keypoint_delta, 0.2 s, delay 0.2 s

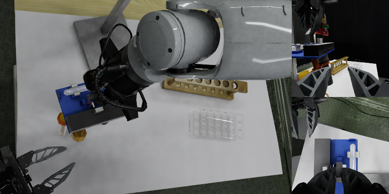R 156 650 183, -23 97 -10, -35 1 94, 10. L 113 730 65, 86 -10 50, 51 2 -86, 28. Camera 924, 35 90 26, 93 -37 0

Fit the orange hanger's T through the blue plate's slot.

R499500500497501511504501492 L500500500502500496498499504
